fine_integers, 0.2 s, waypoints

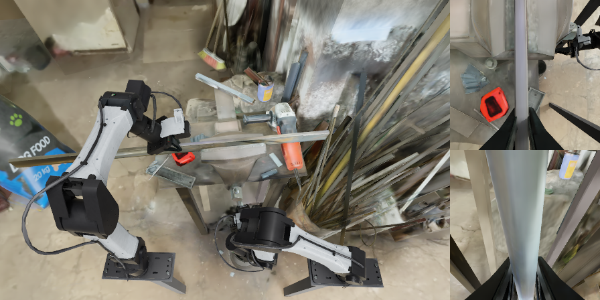R 222 -6 -102, 95 16 -28, 20 -97 13, 24. L 306 198 201, 7 -54 -84, -99 -13 0, 10. Camera -120 39 892, 52 2 -86, 3 -100 -1
22182,-554,-10229,-24681,-3720,-18799,2360,30599,19754,20081,20257,-17805,6091,1042

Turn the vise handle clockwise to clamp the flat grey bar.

22101,424,-9868,-23627,-1377,-18249,0,30245,19724,20087,20235,-17701,5916,0
